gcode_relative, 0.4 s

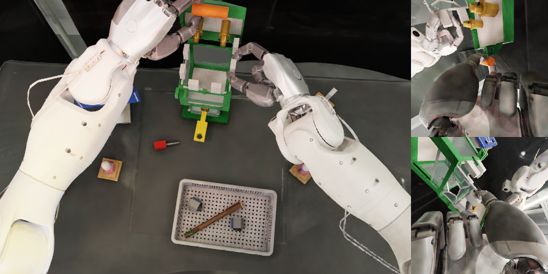R 611 -40 252, 37 79 -48, -93 35 -12, 21, tips -46 -78 197, -44 -108 197, -25 -77 96, -5 -80 91, 13 -87 82. L 659 31 378, 60 -70 -39, 49 -6 87, 18, tips -43 82 193, -43 109 194, -25 77 98, -4 79 93, 14 85 83. Camera 237 13 950, 30 0 -95, 1 -100 0

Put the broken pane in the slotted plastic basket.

T1 G91 G1 X-0.6 Y0.0 Z23.5 A0.0 B0.0 C0.0 S0.0
T2 G91 G1 X0.0 Y0.0 Z0.0 A0.0 B0.0 C0.0 S0.0
